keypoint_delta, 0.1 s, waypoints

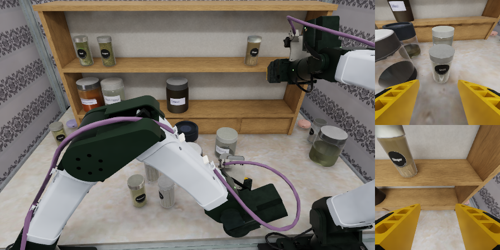R 293 244 629, 1 44 90, 100 -1 -1, 62. L 107 474 418, 4 34 94, 100 3 -6, 67. Camera 530, 0 57 82, 100 0 0

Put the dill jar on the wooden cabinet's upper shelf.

R500500500495500500504500500 L500504497499499498508502500
